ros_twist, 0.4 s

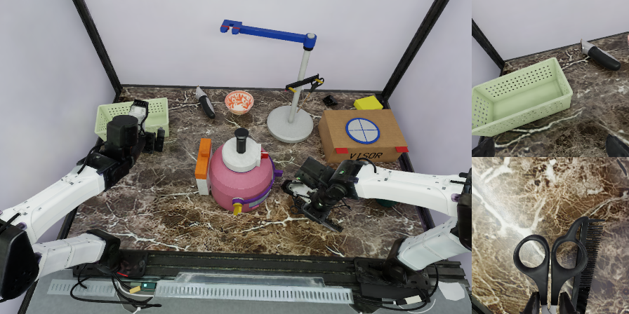R 155 -177 57, 7 12 -99, 82 -57 -1, 16. L 349 331 202, 90 4 -43, -5 -98 -21, 91. Camera -198 36 863, 56 2 -83, 4 -100 0

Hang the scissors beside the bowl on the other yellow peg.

right_twist: {linear: {x: 0.002, y: 0.001, z: 0.002}, angular: {x: 0.01, y: -0.01, z: 0.00}}
right_gripper: {position: 0.000}
left_twist: {linear: {x: 0.000, y: 0.000, z: 0.000}, angular: {x: 0.00, y: 0.00, z: 0.00}}
left_gripper: {position: 0.091}
